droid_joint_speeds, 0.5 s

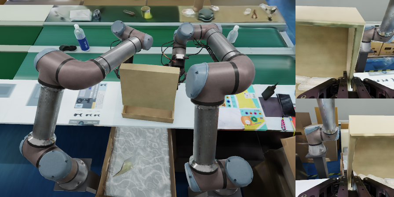R joints 97 -54 68 -44 -79 6, 429 -151 209, -87 8 -49, 9 100 0, 9. L joints 58 -47 59 -44 -112 -13, 456 144 197, -87 9 -49, 10 100 1, 9. Camera -159 -32 1011, 54 4 -84, 4 -100 -2

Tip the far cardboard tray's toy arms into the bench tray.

[-0.01, 0.12, -0.12, 0.16, 0.01, -0.02, 0.99, 0.01, 0.13, -0.15, 0.19, -0.01, 0.08, 0.99]
